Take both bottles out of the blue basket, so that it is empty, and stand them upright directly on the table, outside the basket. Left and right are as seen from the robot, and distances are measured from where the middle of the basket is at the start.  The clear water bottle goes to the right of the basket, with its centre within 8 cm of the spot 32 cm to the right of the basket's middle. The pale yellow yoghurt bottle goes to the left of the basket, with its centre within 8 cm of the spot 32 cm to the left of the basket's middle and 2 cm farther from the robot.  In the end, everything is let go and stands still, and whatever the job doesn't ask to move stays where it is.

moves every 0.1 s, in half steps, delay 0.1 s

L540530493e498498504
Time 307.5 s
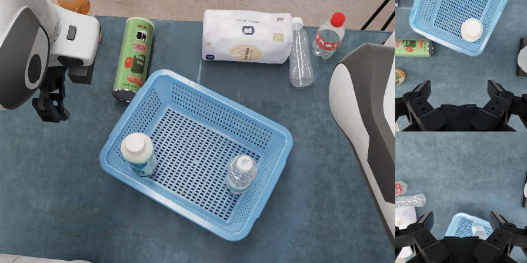C570 R571677321502600503491503400085e560594200 L446680330501600500491500400085e435594212

L616594468e499494514
L664650434500498502500e497490520
L625632431502494504500e501492518
L542552473e502498506
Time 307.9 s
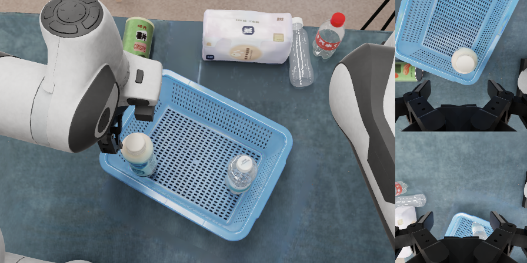C570 R571677321502600503491503400085e560594200 L469700320500600499492499400085e434593214

L500494506
L494488506
hold
hold
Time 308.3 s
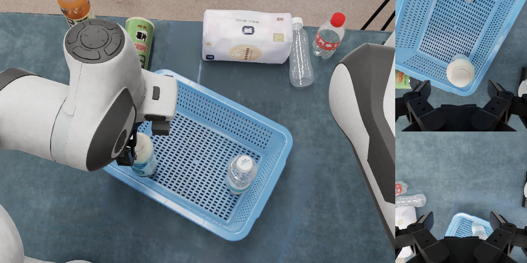C570 R571677321502600503491503400085e560594200 L471703318500600500493500400085e434593215

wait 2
R466516502e502498506
R386556504498496502500e505492518
R299604487498496504500e508486531
R270634452496498502500e507484538
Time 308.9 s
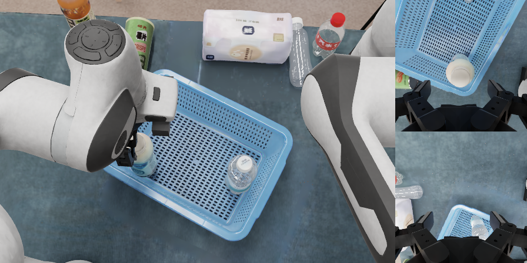C570 R555684320500600502493502400085e561594202 L471703318500600500493500400085e434593215

R316620427e502488528
R393576442498504500500e499494516
R464526479e498498506
hold
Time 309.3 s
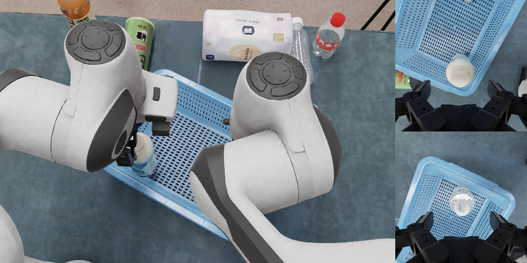C570 R523705308501600500493500400085e562592207 L471703318500600500493500400085e434593215

R502496506
hold
hold
hold
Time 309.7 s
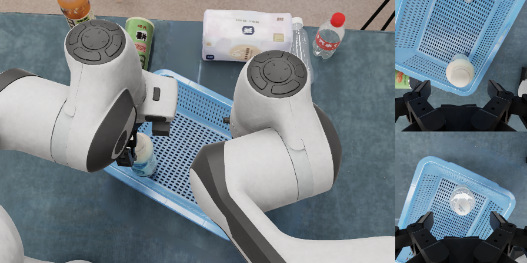C570 R523704309500600500493500400085e561591208 L471703318500600500493500400085e435592215

hold
R502524500 L498526498
R502546498 L496552498
R502554498500498500469 L498560498500502500478
R500542500502498500469 L502544502500502498478
R498524502502500502472 L504522504500500498483
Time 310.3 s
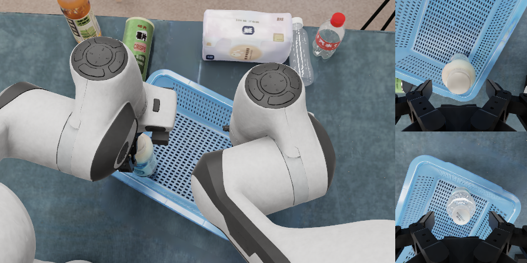C570 R524713308501600499493500400077e560589213 L470712318499600500493500400076e436590220

R498522500500500502481 L502520502498500498493
R500514500500500500460 L502514500498500498460
R498508502500500500460 L502508502500500498460
R500500502502500500460 L500502502500500500460
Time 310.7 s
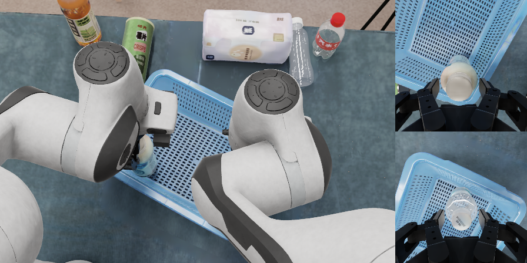C570 R523716308500600500493500400048e559588216 L471716318500600500493500400055e437589224

R502500502500500500460 L500502500500500500460
R502500500500500500466 L500502500500500500460
R502500500500500500472 L500502500500500500463
R502480500500500500472 L500482500500500500463
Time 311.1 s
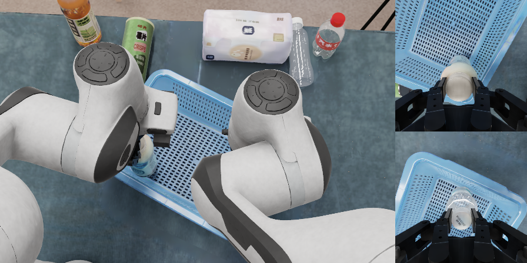C570 R523716308500600500493500400028e559589216 L471716318500600500493500400037e437589223

R502460500500500500472 L498462500500500500463
R502430502 L496430502
R502416502 L492412505
R506412502 L486410505
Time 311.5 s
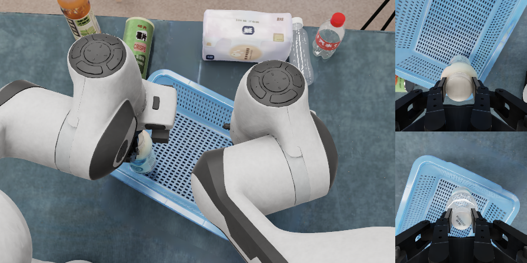C570 R524707308500600500493500400028e561591209 L470707318500600501493501400037e435592217

R508414501 L484414505
R510416501 L480418505
R512416501 L478416506
R508450501 L484450503
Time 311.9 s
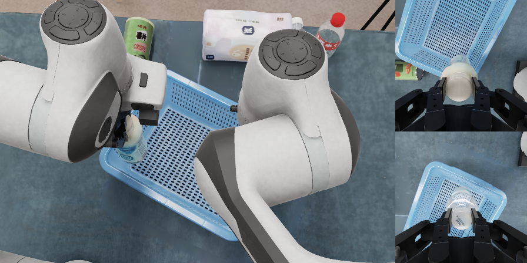C570 R525690308500600500493500400028e563595200 L467690319500600501493501400037e433596208

R504482502 L494482500
R500504502 L500504500
hold
R496492502 L502492504
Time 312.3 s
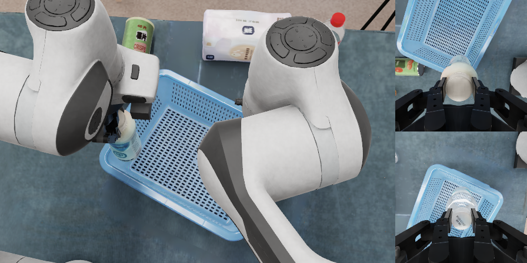C570 R526687308500600500493500400028e564596198 L466686319500600500493500400037e432597206

R500496500 L502494502
hold
hold
hold
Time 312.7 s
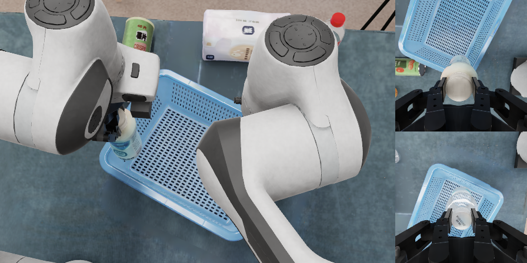C570 R526686309500600500493500400028e564596198 L466685319500600500493500400037e433597206

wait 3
R528502504 L475500508
R559502506 L449502514498500498490
R579502508 L429502519
R573502507 L435504517
R567504507 L443504516
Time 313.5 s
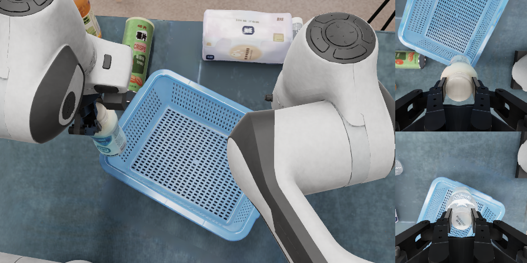C570 R538686310500600500493500400028e564597195 L456686322502600499493499400037e433597207

R569506507 L441506518
R571508507 L437512519
R569510509 L437516519
R567514509 L441516516
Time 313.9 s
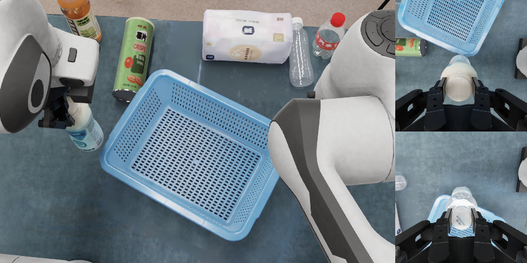C570 R552688311500600500493500400028e563597195 L444687325501600499493499400037e434595209

R567520509 L443522516
R565526509 L445526516
R565528509 L445530516
R559536510 L451540514
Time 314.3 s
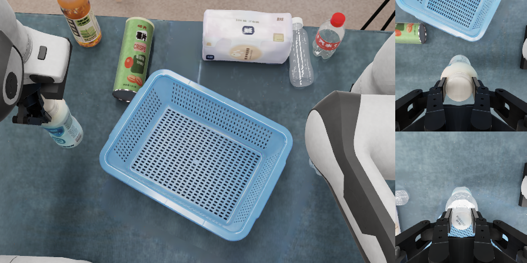C570 R566692313500600500493500400028e562596197 L432692328501600499493499400037e435593214

R555544510 L459548513
R549550509 L465552511
R539558507 L473556508
R525564506 L480558505
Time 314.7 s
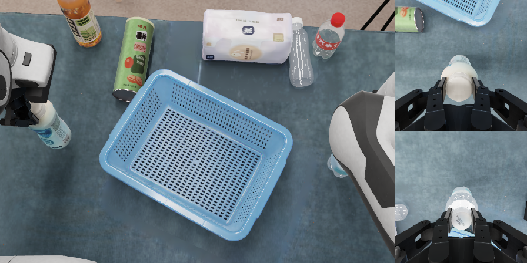C570 R577701314500600500493500400028e561592205 L424702331501600499493499400037e435590223

R516570505 L488562503
R510560503 L494554502
R506546504 L496544502
R500530502 L500530500
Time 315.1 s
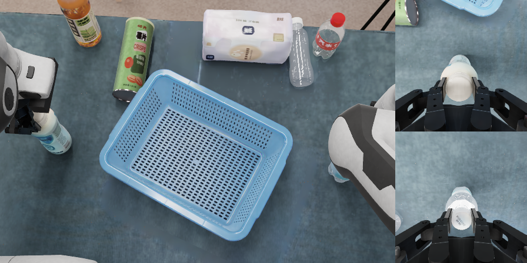C570 R581714315500600500493500400028e563589215 L421713331501600499493499400037e434587232

R500522502 L500524500
R500512502500500500540 L500514500502500502540
R500508502500500500540 L500510500500500500540
R500508500500500500540 L500510498500500500540
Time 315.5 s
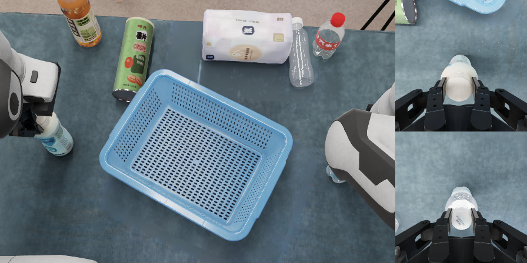C570 R581717315500600500493500400032e563588219 L421717331501600499493499400041e434587236

R500506498500500500540 L502506498500500500539
R500504498500500500540 L502502500502500500529
R500504498500500500531 L502502498500500500520
R500486498500500500522 L502486496500500500510
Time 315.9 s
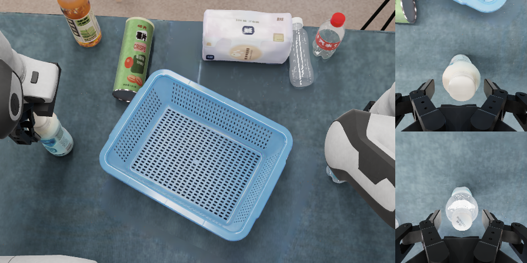C570 R581718315500600500493500400067e563588219 L421717332501600499493499400079e434587236

R500470498500500500514 L502468496
R500424498 L502424498
R500396498 L500396500
R500428498 L500428498
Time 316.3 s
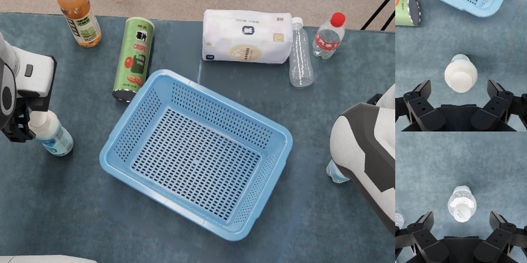C570 R581708315500600501493501400084e562589213 L421707332501600500493500400084e435588229

R498482496 L500482496
R496520498 L500520498
R498506502 L500508502
R498494502 L498496502
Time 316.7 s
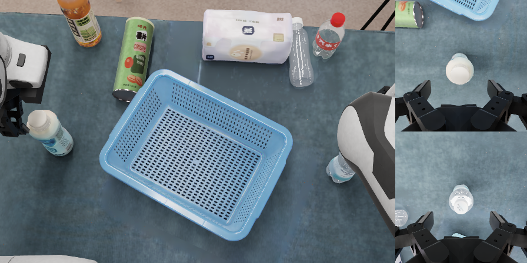C570 R581703315500600500493500400084e561591207 L421702331501600499493499400084e435589224

hold
hold
hold
hold
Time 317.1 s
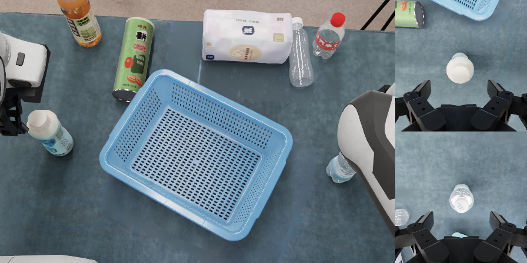C570 R581702315500600500493500400084e561592206 L421702331501600499493499400084e435589224

hold
hold
hold
hold
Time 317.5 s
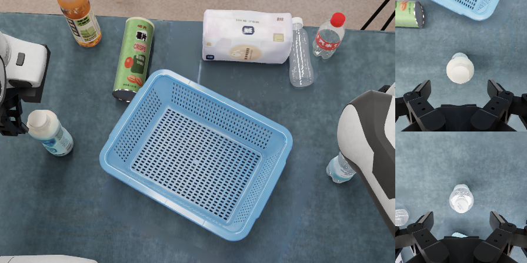C570 R581702315500600500493500400084e561592207 L421702331501600499493499400084e435589224

hold
hold
hold
hold
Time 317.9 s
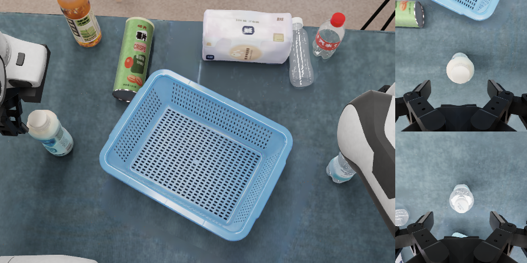C570 R581702315500600500493500400084e561592207 L421702331501600499493499400084e435589224

hold
hold
hold
hold
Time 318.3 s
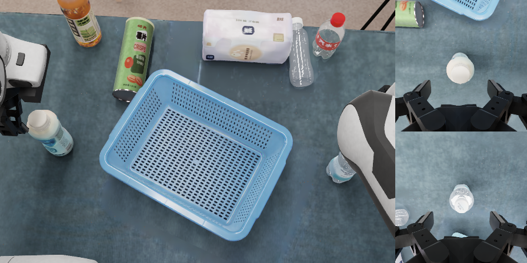C570 R581702315500600500493500400084e561592207 L421702331501600499493499400084e435589224

done
